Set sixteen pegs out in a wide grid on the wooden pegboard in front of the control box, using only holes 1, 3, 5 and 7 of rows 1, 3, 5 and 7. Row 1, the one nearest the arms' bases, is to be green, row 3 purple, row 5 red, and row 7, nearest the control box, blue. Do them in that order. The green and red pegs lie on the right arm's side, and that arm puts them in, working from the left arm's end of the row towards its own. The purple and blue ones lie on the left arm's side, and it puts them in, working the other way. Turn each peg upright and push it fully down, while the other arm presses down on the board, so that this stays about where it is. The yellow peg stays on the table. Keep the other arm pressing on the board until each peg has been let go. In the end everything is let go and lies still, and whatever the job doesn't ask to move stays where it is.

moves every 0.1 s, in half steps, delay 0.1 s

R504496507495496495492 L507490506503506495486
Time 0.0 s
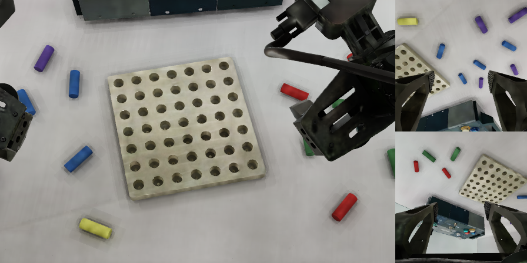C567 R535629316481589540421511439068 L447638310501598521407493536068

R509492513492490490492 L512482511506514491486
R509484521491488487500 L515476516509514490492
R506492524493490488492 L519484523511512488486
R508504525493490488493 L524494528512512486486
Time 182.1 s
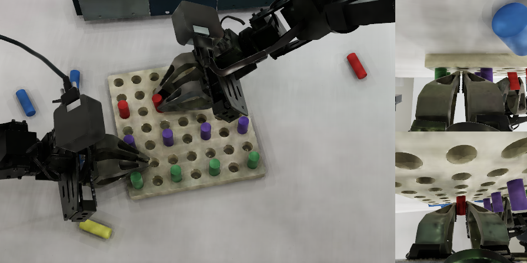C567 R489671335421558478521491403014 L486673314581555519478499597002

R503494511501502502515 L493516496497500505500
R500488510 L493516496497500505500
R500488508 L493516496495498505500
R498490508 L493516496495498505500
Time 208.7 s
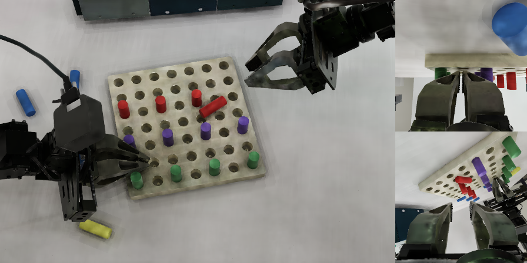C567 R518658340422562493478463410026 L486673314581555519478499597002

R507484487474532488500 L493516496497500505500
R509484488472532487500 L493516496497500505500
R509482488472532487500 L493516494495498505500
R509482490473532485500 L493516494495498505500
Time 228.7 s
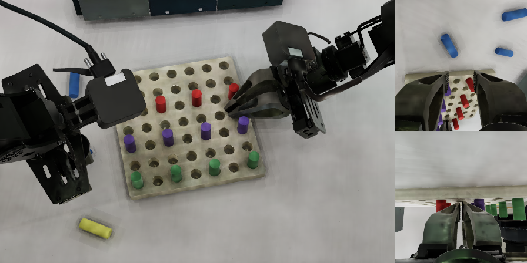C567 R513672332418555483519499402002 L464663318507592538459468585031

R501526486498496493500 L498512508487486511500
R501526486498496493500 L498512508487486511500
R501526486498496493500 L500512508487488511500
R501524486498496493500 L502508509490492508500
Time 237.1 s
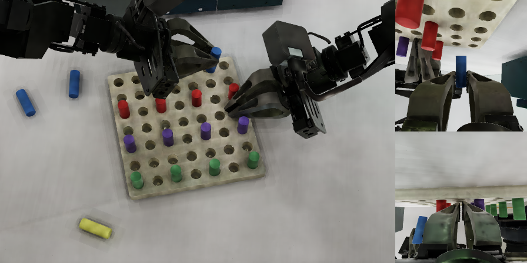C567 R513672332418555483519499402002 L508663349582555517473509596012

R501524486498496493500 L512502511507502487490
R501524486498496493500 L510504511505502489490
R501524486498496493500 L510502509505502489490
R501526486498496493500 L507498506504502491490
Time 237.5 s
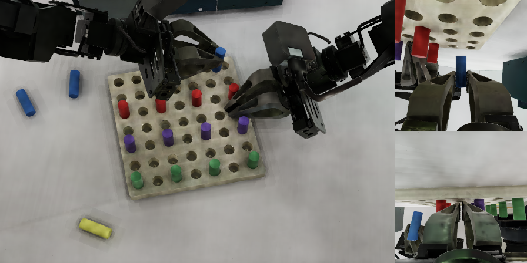C567 R513672332418555483519499402002 L510665350585550517476508597012

R501526486498496493500 L505496505504502493490
R501524486498496493500 L505498505503502495490
R501524486498496493500 L504500507503500495490
R501524486498496493500 L505500505
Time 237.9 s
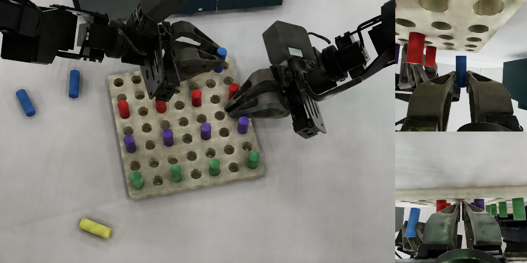C567 R513672332418555483519499402002 L510666351586547517477508597012

R501526486498496493500 L505498505
R501526486498496493500 L505498505
R501526486498496493500 L505500505
R501524486498496493500 L505500505
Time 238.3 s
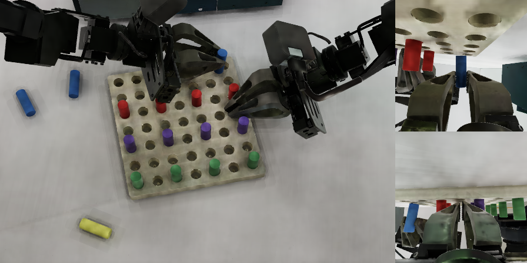C567 R513672332418555483519499402002 L510668352587547517476508597012

R501524486498496493500 L505500505
R501524486498496493500 L505500503
R501526486498496493500 L504504501
R501526486498496493500 L502506499
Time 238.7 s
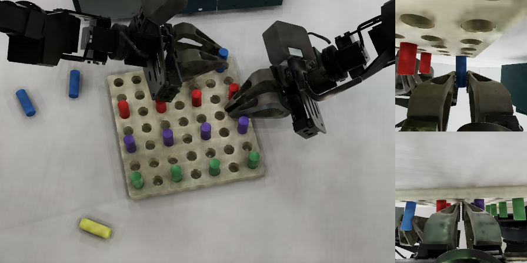C567 R513672332418555483519499402002 L511668352587546517477508597012

R501526486498496493500 L502506499
R501524486498496493500 L502504499
R501524486498496493500 L501504496
R501524486498496493500 L501504496
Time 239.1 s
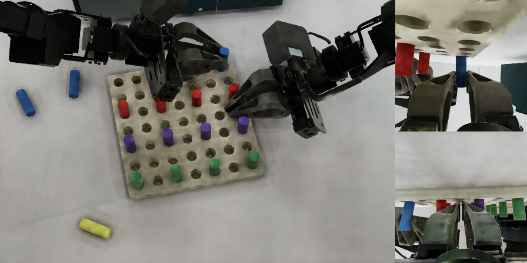C567 R513672332418555483519499402002 L511668353587545518477507597012

R501526486498496493500 L501504496
R501526486498496493500 L501504496
R501526486498496493500 L501504496
R501524486498496493500 L501504496
R501524486498496493500 L500504498
R501524486498496493500 L502506500
R501526486498496493500 L501506504
R501526486498496493500 L501506504
R501526486498496493500 L501504506
R501524486498496493500 L500504508
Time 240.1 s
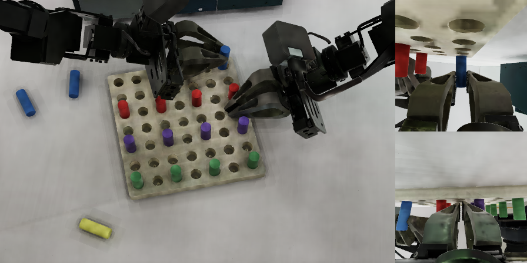C567 R513672332418555483519499402002 L512668354588545518477507597012

R501524486498496493500 L503506505
R501524486498496493500 L504504501
R501526486498496493500 L504506501
R501526486498496493500 L503500503
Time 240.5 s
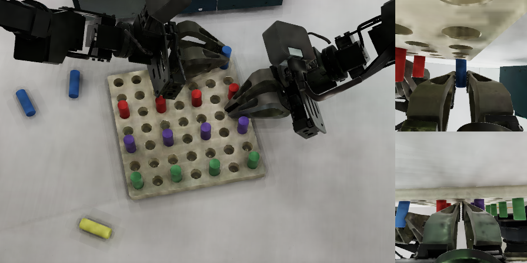C567 R513672332418555483519499402002 L512670354587546517477507597012

R501526486498496493500 L503498503
R501524486498496493500 L503498503
R501524486498496493500 L504498501
R501524486498496493500 L502498500
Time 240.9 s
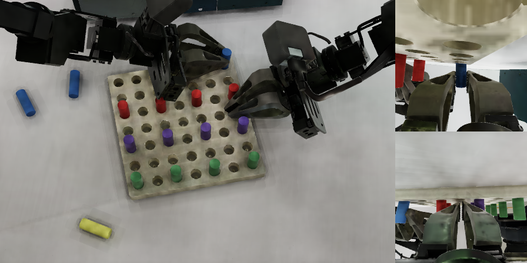C567 R513672332418555483519499402002 L512671354587546517477508597012

R501526486498496493500 L502498500
R501526486498496493500 L500502498
R501524486498496493500 L501504496
R501524486498496493500 L499506496
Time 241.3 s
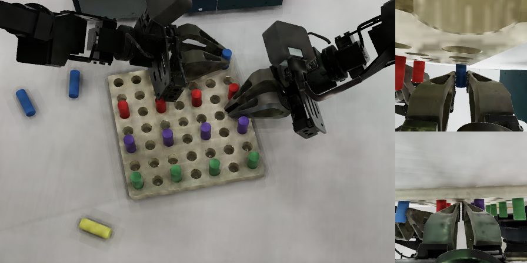C567 R513672332418555483519499402002 L512671354587546517477507597012

R501524486498496493500 L499508496
R501526486498496493500 L499506496
R501526486498496493500 L501506494
R501524486498496493500 L499506496
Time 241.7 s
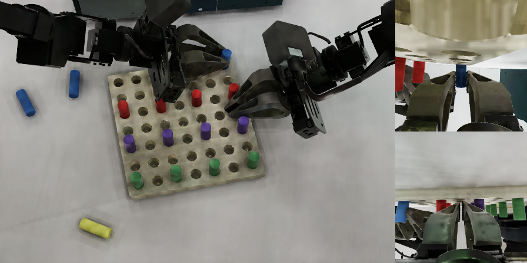C567 R513672332418555483519499402002 L512671354588545517477507597012

R501524486498496493500 L499508494
R501524486498496493500 L499508494
R501526486498496493500 L501506496
R501526486498496493500 L501504496
R501526486498496493500 L501506496500500500520
R501524486498496493500 L501506496500500500520
R501524486498496493500 L501504496500500500515
R501524486498496493500 L502494499
R501526486498496493500 L503494497
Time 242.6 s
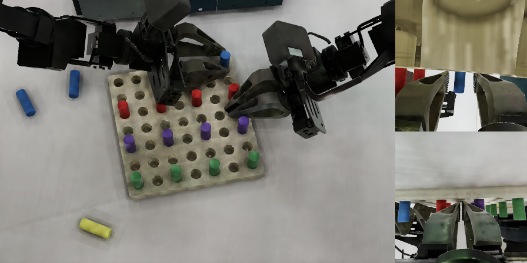C567 R513672332418555483519499402002 L512673354587546518477507597030

R501526486498496493500 L503494497
R501524486498496493500 L502494499
R501524486498496493500 L492466498501504504500
R501524486498496493500 L481438502504508509500
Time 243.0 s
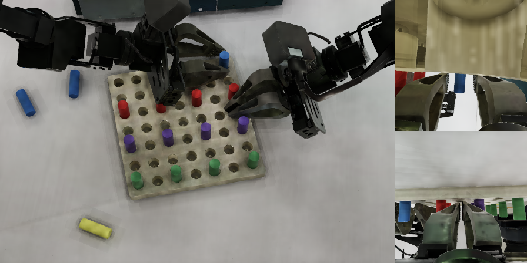C567 R513672332418555483519499402002 L512673353587546517477507597030

R501526486498496493500 L473442500507510514500
R501526486498496493500 L465464500506510518500
R501526486498496493500 L462482497505510520500
R501524486498496493500 L462486497505510520500
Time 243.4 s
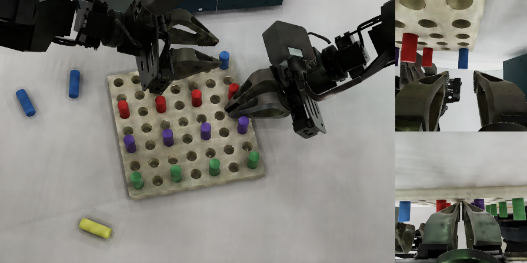C567 R513672332418555483519499402002 L508665352584553513483503599030

R501524486498496493500 L473488500505506514500
R501524486498496493500 L471490499505506514500
R501526486498496493500 L468490496504506517500
R501526486498496493500 L462490495505506520500
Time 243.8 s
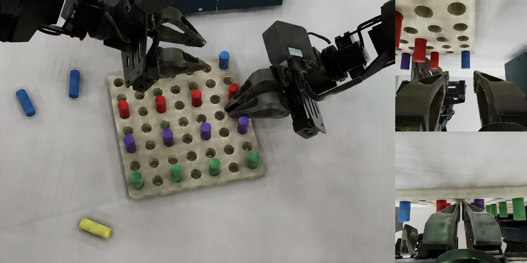C567 R513672332418555483519499402002 L503664350579560509489499599030

R501526486498496493500 L462490497505506522500
R501524486498496493500 L461492499505508522500
R501524486498496493500 L462494497507508522500
R501524486498496493500 L461494499507508522500
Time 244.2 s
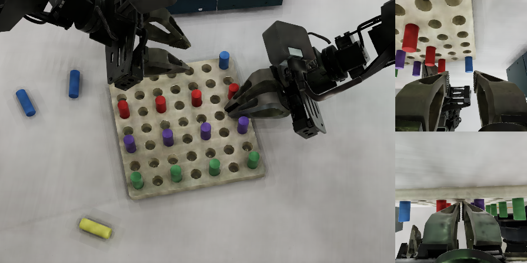C567 R513672332418555483519499402002 L497663349572569506495496600030

R501526486498496493500 L464494497507506520500
R501526486498496493500 L464494497507506520500
R501526486498496493500 L461494499507506522500
R501524486498496493500 L459496498507506522500
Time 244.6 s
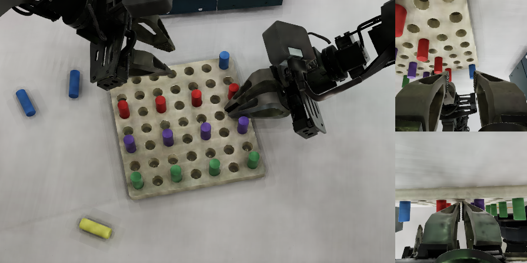C567 R513672332418555483519499402002 L492663347563578505501492600030

R501524486498496493500 L463496499507506520500
R501524486498496493500 L464498497507506520500
R501526486498496493500 L463498499509506523500
R501526486498496493500 L462498497509506523500
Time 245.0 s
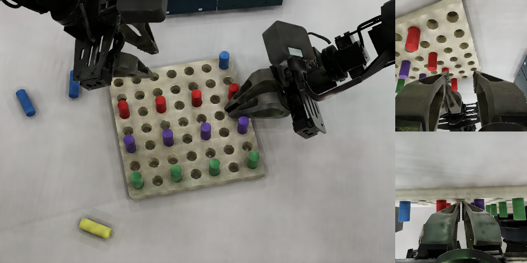C567 R513672332418555483519499402002 L486663346553585505507490599030

R501526486498496493500 L466496498507506520500
R501524486498496493500 L466498496507506520500
R501524486498496493500 L466498496509508521500
R501524486498496493500 L468498496511508521500
